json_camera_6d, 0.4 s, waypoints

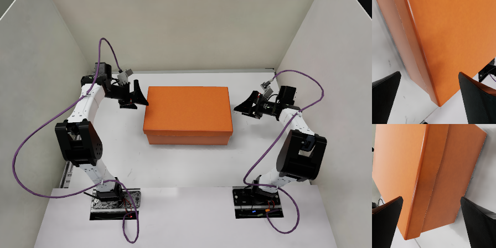R 256 -66 937, -73 -27 63, 61 17 78, 84. L -208 -90 920, 66 5 75, 75 -12 -65, 85. Camera 933, 0 -51 -86
{"right": {"position": [0.256, -0.066, 0.937], "rotation": [0.313, -0.949, -0.039, 0.605, 0.168, 0.778], "gripper": 0.084}, "left": {"position": [-0.208, -0.090, 0.920], "rotation": [-0.055, -0.992, 0.118, 0.747, -0.119, -0.655], "gripper": 0.085}}

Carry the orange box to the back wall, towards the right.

{"right": {"position": [0.256, -0.066, 0.937], "rotation": [0.314, -0.949, -0.038, 0.605, 0.169, 0.778], "gripper": 0.085}, "left": {"position": [-0.222, -0.086, 0.930], "rotation": [-0.185, -0.970, 0.158, 0.656, -0.242, -0.715], "gripper": 0.085}}
